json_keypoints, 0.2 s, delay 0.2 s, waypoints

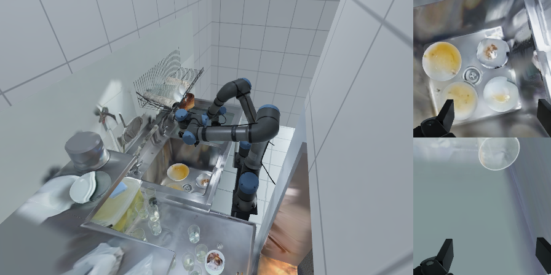R 270 -525 264, -8 65 -76, -99 3 13, 88. L 402 -74 607, -9 -25 -96, -93 38 -1, 87. Camera 145 985 1604, 10 -75 -66, -99 -13 0
{"right": {"points": [280.4, -602.8, 355.4, 323.6, -526.7, 257.3, 217.0, -523.8, 271.6]}, "left": {"points": [412.9, -44.0, 723.1, 352.5, -53.3, 606.7, 451.8, -94.0, 607.9]}}

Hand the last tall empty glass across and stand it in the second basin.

{"right": {"points": [271.0, -578.6, 417.2, 324.8, -515.2, 315.4, 222.1, -489.7, 333.5]}, "left": {"points": [413.2, -44.1, 723.3, 352.4, -53.4, 607.0, 452.6, -92.7, 607.6]}}
